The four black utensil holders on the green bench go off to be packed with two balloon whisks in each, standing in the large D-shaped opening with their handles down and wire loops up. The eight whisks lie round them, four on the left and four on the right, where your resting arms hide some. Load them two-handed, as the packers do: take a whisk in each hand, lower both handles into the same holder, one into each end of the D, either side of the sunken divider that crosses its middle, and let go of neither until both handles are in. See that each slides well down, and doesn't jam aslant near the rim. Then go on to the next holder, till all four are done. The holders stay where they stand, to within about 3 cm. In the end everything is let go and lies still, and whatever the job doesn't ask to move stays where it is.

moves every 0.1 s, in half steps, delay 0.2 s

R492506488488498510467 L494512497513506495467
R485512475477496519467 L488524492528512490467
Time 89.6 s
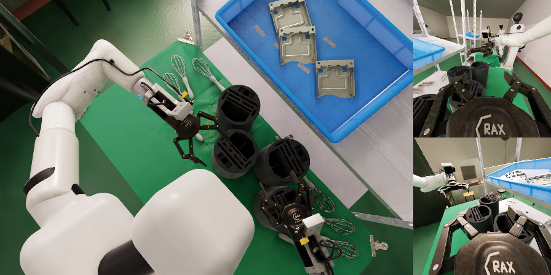C578 R547695261465513593593511534100e547675130 L510691272576511436436491423100e394684307

R474520452462496530475 L481540488546522485475
R463528436449496540493 L474552487557528479493e524466527
R459528430444498541500 L471556493560532476500e522460529
R459528430444500541500 L469556501560532479500
R462528427442504539500 L469554507560534476500
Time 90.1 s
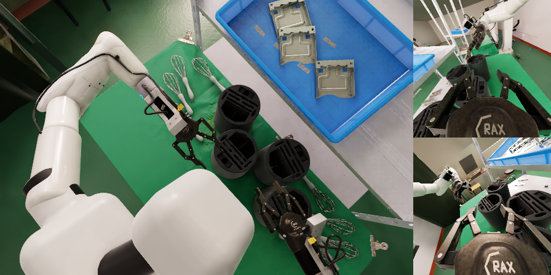C578 R539700249455533583582553523067e550665128 L504703269565528429424531443067e399680311

R464530426441508541500 L466556507557538476500
R474532427441514538500 L464558518556540478500
R484536428441518535500 L467552527556540478500
R510538433442526531500 L467550533554542479500
R533540438442534525500e510458507 L468552535552546479500
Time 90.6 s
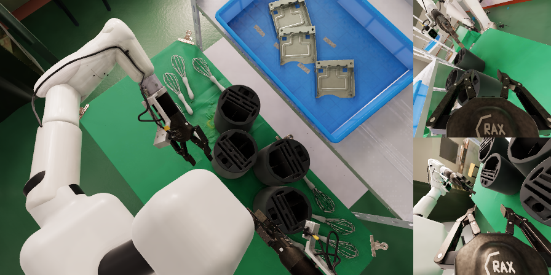C578 R531708231446554564554581477067e553654129 L494719271548553430424565497067e404668317

R571532446447544516500e506450500 L469550542550550481500
R600522453452550508500 L469548548547552481500
R617516458462550500500 L473544554546554483500
R620514461467548497500 L471544558545554484500
R620518455472548496500 L473542562543558485500
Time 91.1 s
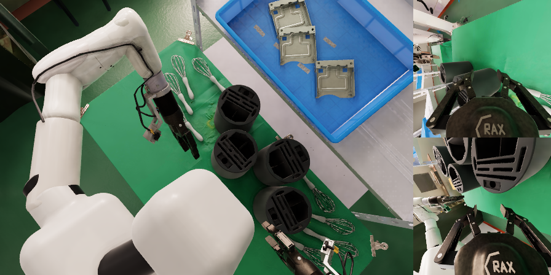C578 R549716218460574554522565427067e555645130 L484734282529575441450564558067e411657321

R616522454473544494500 L472542566541558488500
R611536447472542496500 L472538572538560489500
R604544446473538497500 L469536575536562490500
R593560447469536498500 L469534581537562493500
R586572448466536499500e520482543 L471532582535562494500
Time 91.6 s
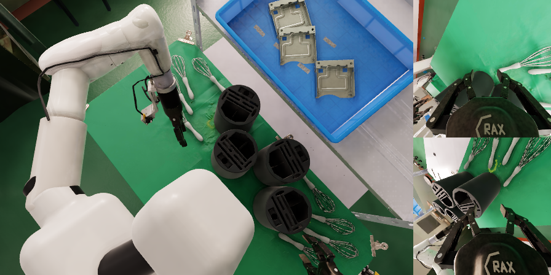C578 R579724204483588544489543410067e557639133 L476745300512591460500540592067e419649322

R575584454466532499500e522488553 L472532586532564494500e518470501
R570590456466532499500 L473532589531566496500e511470500
R556588462469526498500 L482522584528558496500
R544580470473520497500 L487520573524550498500
R533564476479516497500 L487518559517538499500
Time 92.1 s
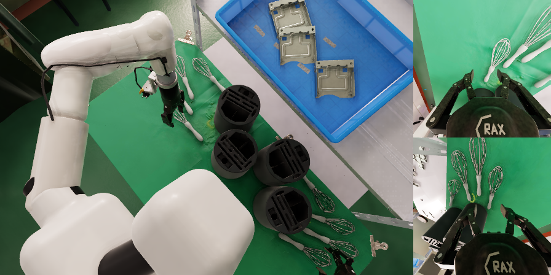C578 R598745192494598520461516409067e562639145 L469753321500599485555513583067e422644322

R523550481483512498500 L489514547514530499500e497482500
R515532487489508498500 L491510530508520500500e496476499
R508522494493506499500 L501500520506512500500
R504510496 L505498510
R501504499e502492504
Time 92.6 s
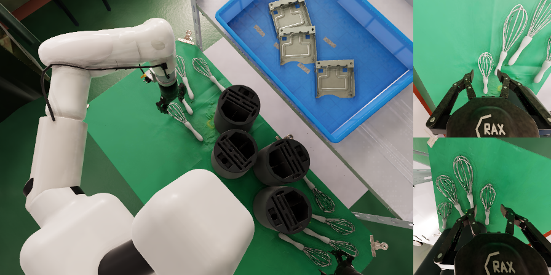C578 R604756188497600507451505413067e564642155 L466757332498600496574504567067e422641322

Re500490500
hold
hold
hold
hold
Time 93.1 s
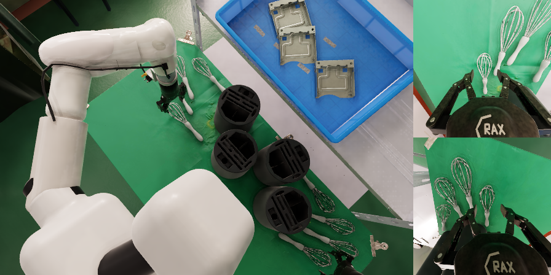C578 R604757187497600507451504413067e564643158 L467757332498600497574504567067e423642322

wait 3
R510518498493500499500 L496520502500496500500
R521538495487502496500 L492538500500492500500
R510554498490500499500 L487554496
R500558497 L491558495
R496550499 L493552493
R496542502 L493546493
R497530503 L496534496
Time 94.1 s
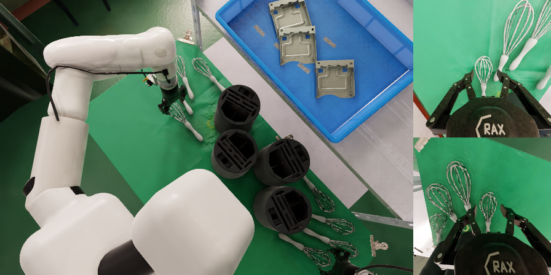C578 R607768187499600501451500413067e565648166 L466767332498600497572503569067e422646322

R497522500 L494526497
R497514500500500500493 L497516497500500500493
R497510500500500500493 L496510496500500500493
R497504497500500500486 L496506496499500499486
R498502496500502500486 L493504499499500501486
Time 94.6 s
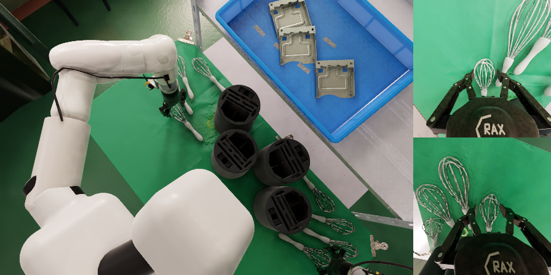C578 R607773188499600501451500413062e564651167 L466773332498600497572503569062e423649322

R500502494500500500486 L496502499499500501486e503494500
R501502496500500500486 L498502496499500501486
R501502496500502500486 L498502496500500500486
R498502496500502500486 L498502496500500500486
R497502497500500500493 L498502496499500499493
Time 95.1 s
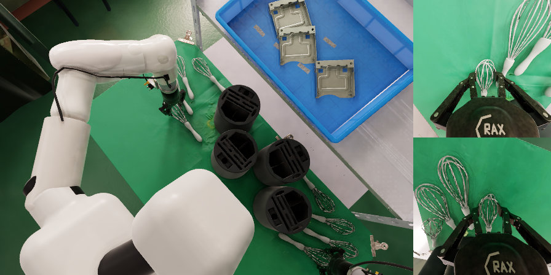C578 R607773187499600501451500413049e564651167 L466773332498600497572503569047e423649322

R498502496499500501493 L498502496497498500493
R498502496499500501493e500502508 L498502496497498500493
R496502502 L498502496
R496502502 L497502494
R496502502 L497502494
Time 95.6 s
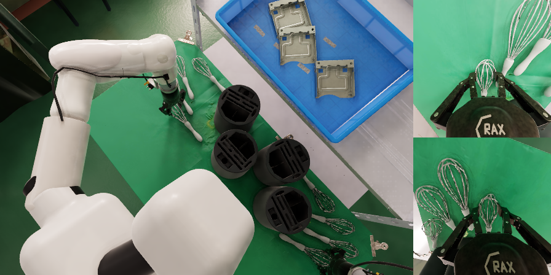C578 R607773187499600501450500413049e564651166 L466773333498600497572503569047e422649322

R496502502 L497502494
R492478509507490501490 L492492485494486500490
R488452516514482502490 L488480475489474498490
R488414525525470499490 L482462470481454494490
R482392535532462497490 L479448464477438492490
R478384539535460494490 L477444463474434493490
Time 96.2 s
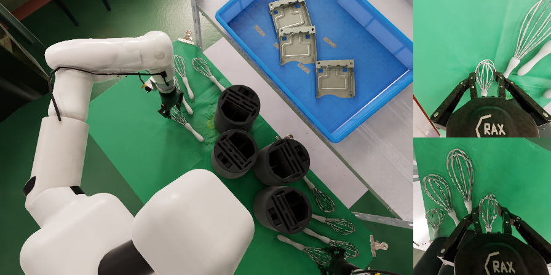C578 R604764191497599510464508407049e564647159 L464769327501599489559508581047e417648322

R473386541534462493490 L480442463471436493490
R468388547534462490490 L487442464471436493490
R465388550535462489490 L493442463471436493490
R463392553535462486490 L501440466469438493490
R461396557533464484490 L507438469469438493490
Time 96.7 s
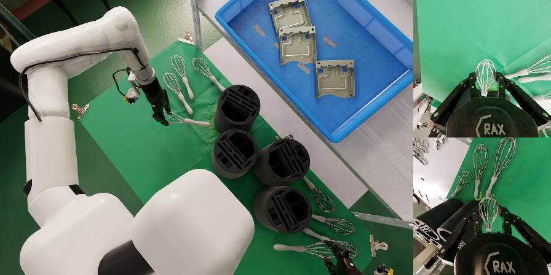C578 R596735204495592539503539408049e559638139 L461755316519593470506529595047e401646320

R459404565535464483490 L524436471467440494490
R458408573535464483490 L533434473466442493490
R457418580533466482490 L549430477463442493490
R454424585533466482490 L557428479460442496490
R453432587532466480490 L566424485459446497490
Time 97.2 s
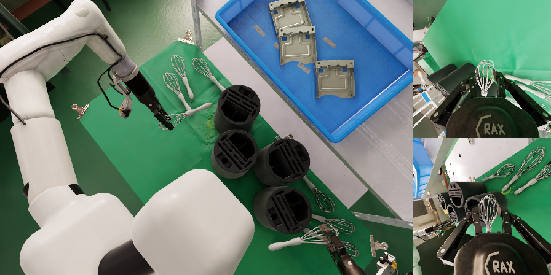C578 R585711223490577563539561431049e555637130 L467739308543581459460557572047e389645317

R453436593532466480490 L570420489457450496490
R452440597533468479490 L572414493455450496490
R449446600532468480490e509508514 L569412496453452498490
R445452601532470480490 L565408503449456499490
R445454604533472479490 L563404506448458498490
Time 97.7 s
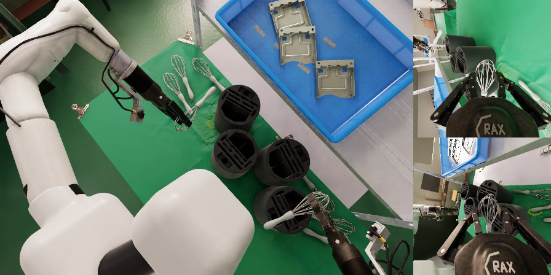C578 R573694247481559579569565468049e556640131 L485718304564562455438576517047e384646315

R442456602533472479490 L560404509446460499490
R439458602535472480490 L556404513445460501490
R435460603535472480490 L553404522443464500490
R432464603533474479490 L549406523445466498490
R432466603534476477490 L548418525441468500490
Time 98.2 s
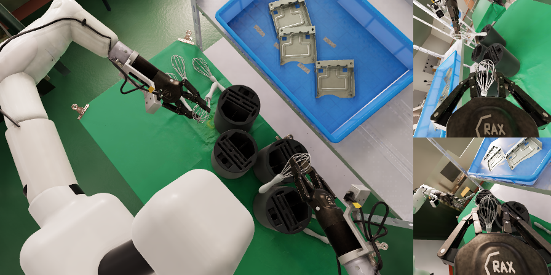C578 R558683274469538587585553507048e560647141 L500693306580539455442568456047e383646314

R428470602537478477490 L546426526438470500490
R424476601536480479490 L547442532436472501490
R422480600534480477490 L547454532436474501490
R429486586530484479490 L542474528442478501490
R435494576526488483490 L536488525449482502490
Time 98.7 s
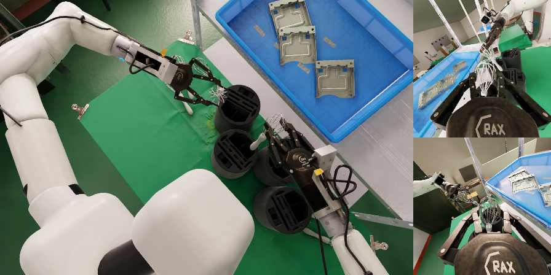C578 R541675300458517589590524538048e562659157 L513675313591516463460529413047e383647314

R450500557521492486490 L526500519460488502490
R458502546517494491490 L520500516469490501490
R476502529511496494490 L515506511477492501490
R484504518506498497490 L509504508487496499490
R493502507 L503504503494498500490
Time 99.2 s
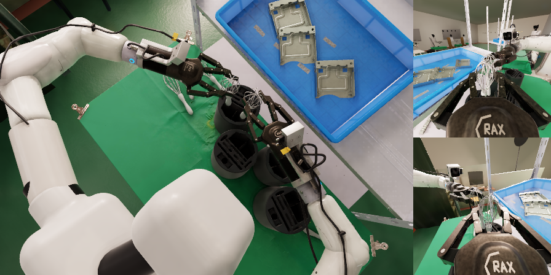C578 R528675314453507588588505547048e560669171 L520673318595506470470498405047e385650315

hold
hold
L499500504
L499500504
hold
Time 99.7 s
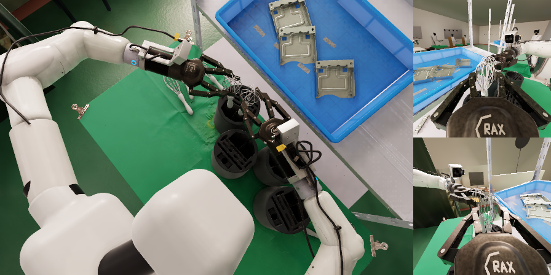C578 R528675315453506588588504547048e559671173 L520674318595505471471495404047e385650315

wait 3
R503506500500500497508 L499506499500500500508
R506514500 L499514499
R503532500 L499534499
R499546501 L501548499
R496560502 L504564496
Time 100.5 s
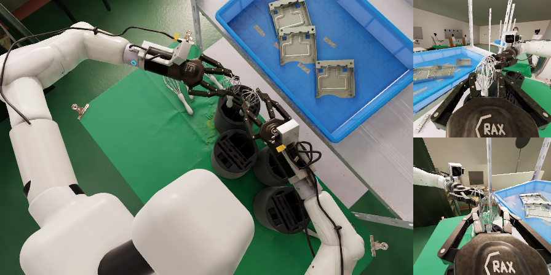C578 R529678315453507588588502547049e558672173 L520676319596505471471496404047e386652315

R496566502499500501500 L503574494
R494574500496500502500 L502580491
R496576502494498500500 L504582493
R496574502 L505578491
R496570502496500499500 L507576490
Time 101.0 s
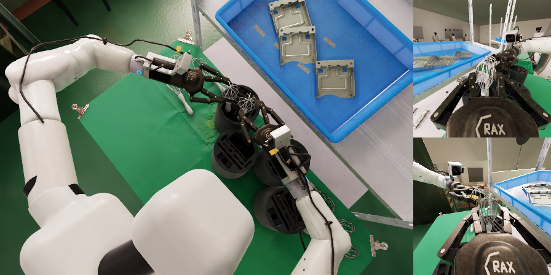C578 R528696315453509588588503547049e555679176 L520693320596505472472497404047e391660316

R494560500 L505564488
R497548500 L504554490
R494534500 L504536493
R496520502497500500500 L504524493
R499510501497500500518 L503512494499502499520
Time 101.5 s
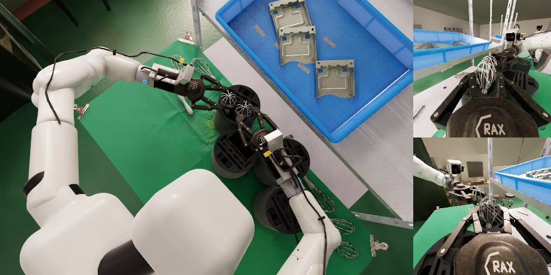C578 R528710315453511588588503547049e551684180 L520708319596506471471496404047e399669316

R500508500500500500518 L503508497499500499520
R500502500500500500513 L503502497499500499514e496508496
hold
L500506497
R504504498 L500506494
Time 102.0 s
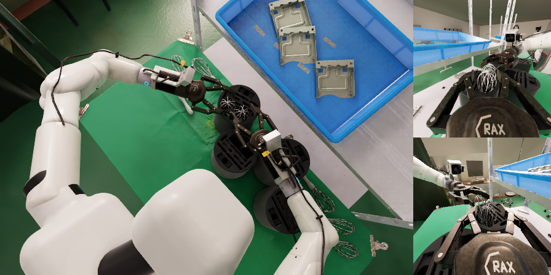C578 R527711315453512588588503547066e551685180 L521709319596505471471495404066e401673315

R503502497 L500504497
R501500499
hold
hold
R516496480493502507500 L485496508490498507500
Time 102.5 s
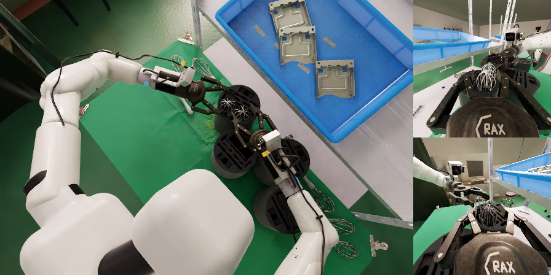C578 R527711315453512587588503547066e551684179 L521710318595505471471495404066e400672315

R531490458488504516500 L470488518481496515500
R564482431480512522500 L452488549473490524500
R583480413470516527500 L442494566466484531500
R602484409467522524500 L444506576466480534500
R605486415468524523500 L448514580469476534500
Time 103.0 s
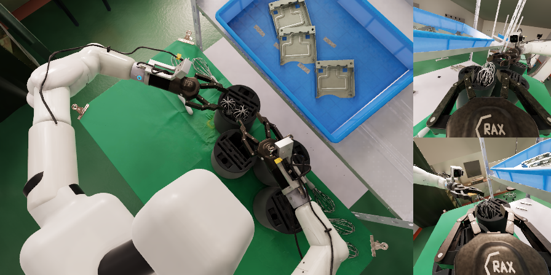C578 R537708303456518588588526539066e555678168 L513709324595515473479468407066e394664316

R607494416467528521500 L454524580472474534500
R608496418467530521500 L457528580473472532500
R607504416467534521500 L458532578474472531500
R605510415465536520500 L458534575474470531500
R604520414465536520500 L459536574476468529500
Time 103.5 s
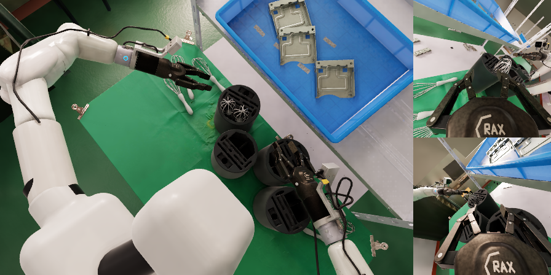C578 R563707282473537589584554503066e560661148 L501718343591539487514440421066e386652315

R603524415467538518500 L460534570477468528500
R595540414465540520500 L460536567477468528500
R594544415467542518500 L462536565479468529500
R589554418468542517500 L464538560480466528500e510480504
R584558420470542515500 L466538558483466528500e514482505
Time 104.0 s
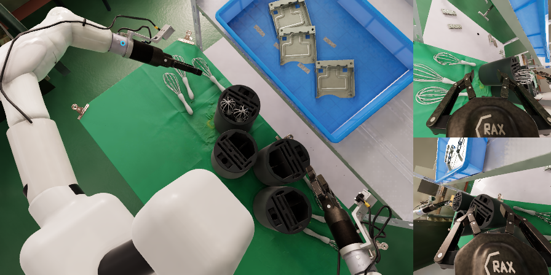C578 R588716260494561579563564456066e560647139 L489731359579562500553432450066e386644315

R577564419471544517500 L461544551483466528500
R579566417471546517500 L462544550483464528500
R576570418470546515500 L465540547486464527500
R569570422471546514500 L468538544487464526500
R562572421469546513500e515500543 L468536538488462527500
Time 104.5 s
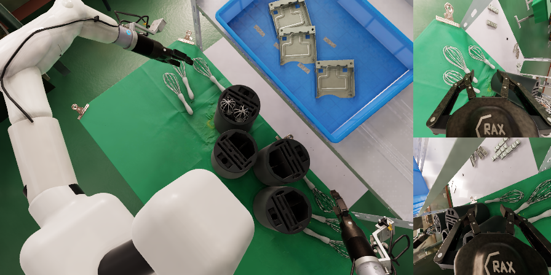C578 R609733238512581558525554420066e560641141 L477743373558581511581443488066e393639318

R562574418469548513500e516506556 L466538537488462527500
R549568429475544510500 L476530529492468523500
R540562436476540508500 L478530521494472521500
R530550449482530505500 L481526512495480517500
R521538462486524503500 L486520509496484513500
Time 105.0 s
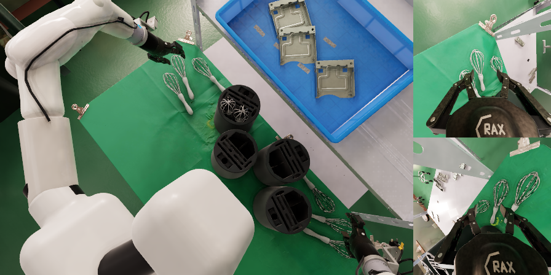C578 R624751218522593530481534408066e563641152 L467753381534592518590463524066e407633321

R512526473490516502500 L489516500498488509500
R506516484493510502500 L494510500500494506500
R501510493
R500506497 L503498503
hold
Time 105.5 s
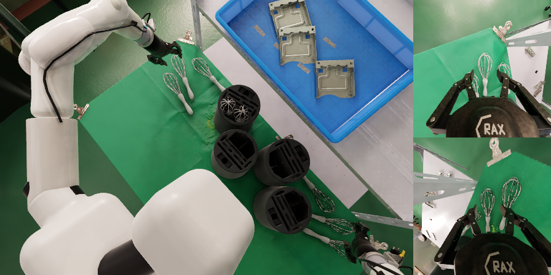C578 R628756212524595519468526409066e565642159 L465756382525595520589469533066e415632321

hold
R496502502
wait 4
R502518507500498500500 L503516506
R508534512500496500500 L506534508500496500500
R511546515 L510552504
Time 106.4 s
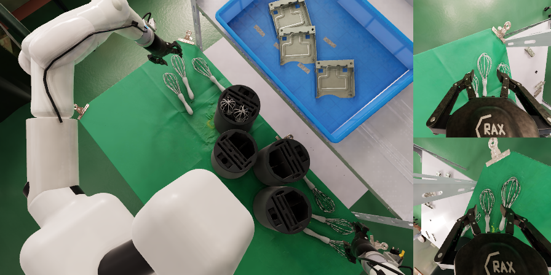C578 R628758212523595519469526409066e565644161 L465757383526594520589469532066e416633321

R512550516 L513558504
R510546512 L511552502
R510538512 L508548500
R507526510 L506534500
R503520508 L504528496
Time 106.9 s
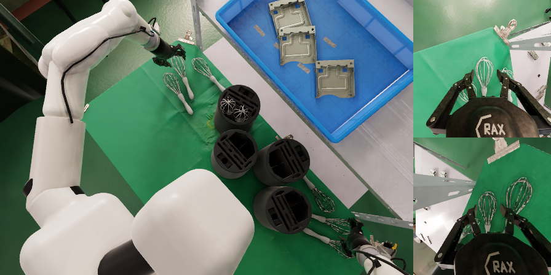C578 R631769215523595519470526408066e564651168 L468768386525594521589469534066e421642322

R503510506500500500493 L501518496497500500493
R503506506500500500493 L503512494497500500493
R502502504500500500486 L500508494499500501486
R499502501500500500486 L501504496499502501486
R500500500500500500486 L500502497500502500486
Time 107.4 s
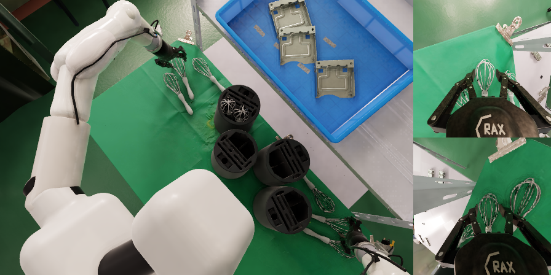C578 R631772216523595519470526408057e564654173 L469771386525595520589469534057e424646322

R500500500500500500486 L501504496499500499486
R500500500500500500486 L498502496499498499486
R500500500500500500486 L498504496500498500486
R500500500500500500493 L500502497500500500493
R500500500500500500493 L500502497499502501493
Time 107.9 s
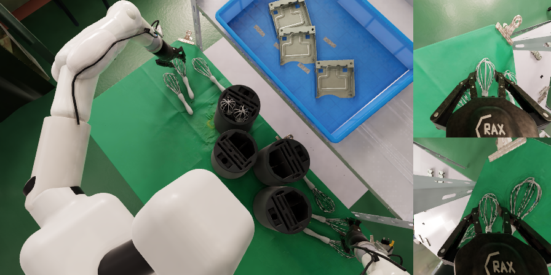C578 R631772216523595519470526408048e564654173 L469771386525595520589469534047e424647322

R500500500500500500493 L498504496497500500493
L503504494
L498504496
L500502497
L501502496
